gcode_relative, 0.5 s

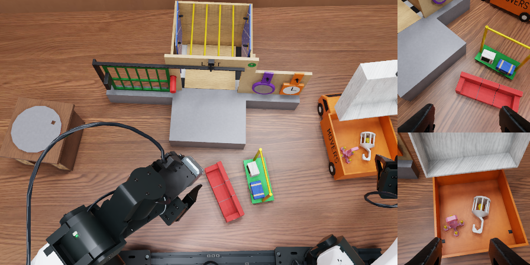R 204 -373 199, 74 -3 -67, -4 -100 1, 40. L 169 53 221, 50 -58 -64, -76 -65 0, 51. Camera 32 31 893, 33 0 -94, -2 -100 0

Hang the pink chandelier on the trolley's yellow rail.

T1 G91 G1 X23.4 Y9.3 Z-29.0 A1.6 B15.6 C12.4 S40.4
T2 G91 G1 X0.0 Y0.0 Z0.0 A0.0 B0.0 C0.0 S49.6
